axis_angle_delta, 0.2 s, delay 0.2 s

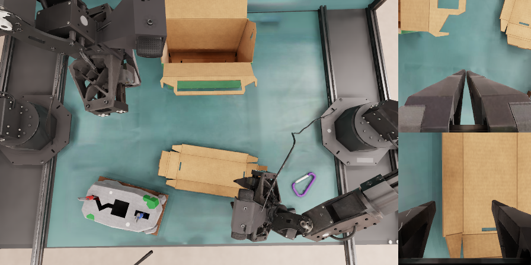R -177 -99 77, 23 49 -84, 97 -15 17, 51. L 30 115 301, 3 -31 -95, -99 -11 0, 0. Camera -137 12 681, 19 -2 -98, 0 -100 2

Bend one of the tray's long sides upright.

right position: -0.3 0.1 -0.8; rotation: -0.35 -0.56 0.75 1.1; gripper: 5.2
left position: 0.0 0.0 0.0
